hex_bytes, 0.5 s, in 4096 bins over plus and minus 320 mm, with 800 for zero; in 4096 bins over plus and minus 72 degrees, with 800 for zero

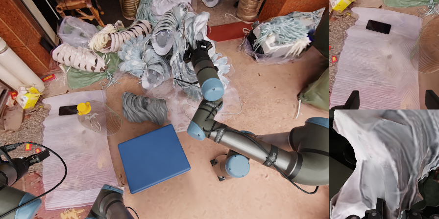R 132 604 559, -13 28 95, -81 52 -27, 27. L -544 725 66, -15 88 45, 93 -3 37, 88. Camera 1172, 0 94 35, 100 0 0

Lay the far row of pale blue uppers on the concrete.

A0154C6CB88A85982EFE8800800800800800800001
